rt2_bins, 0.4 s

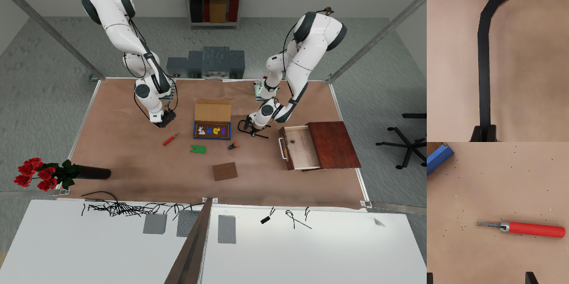R 434 -320 222, 0 0 -100, 76 -65 0, 81. L 447 342 71, 0 0 -100, -96 28 0, 9. Camera 854 35 1063, -31 -2 -95, -2 100 -1

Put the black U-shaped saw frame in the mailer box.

0 128 128 128 128 128 128 24 128 128 128 128 128 128 254
